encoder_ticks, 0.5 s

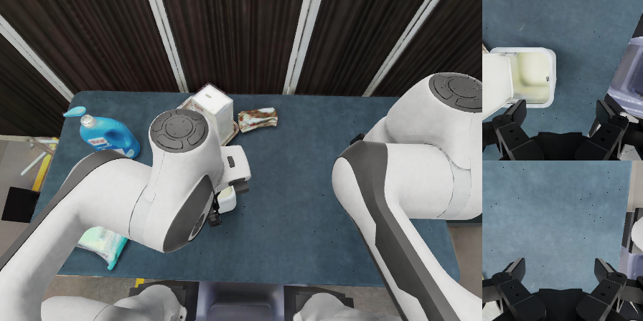R joints 1 -41 -1 -153 -1 113 45, 332 -252 317, 1 -1 -100, -100 -1 -1, 85. L joints -10 -43 -20 -156 -15 113 8, 277 78 295, 0 0 -100, -95 -32 0, 85. Camera 126 -5 893, 39 2 -92, 4 -100 -1
2059,1577,2036,304,2036,3329,2560,85,1936,1556,1818,276,1880,3339,2134,85

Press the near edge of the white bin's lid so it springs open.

done
